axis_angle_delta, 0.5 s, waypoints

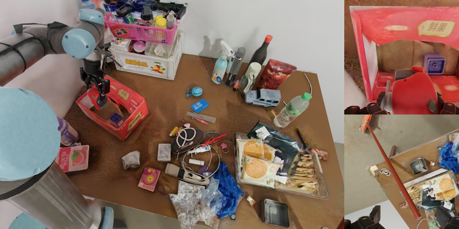R 372 -372 434, 47 -1 -88, 3 100 1, 88. L 434 548 174, -38 0 -92, 1 -100 0, 74. Camera 231 5 809, 42 30 -86, 58 -81 0

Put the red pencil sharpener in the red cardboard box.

right gripper: 8.8
left position: 0.0 -0.1 -4.2; rotation: -0.96 -0.27 0.09 0.3; gripper: 3.4
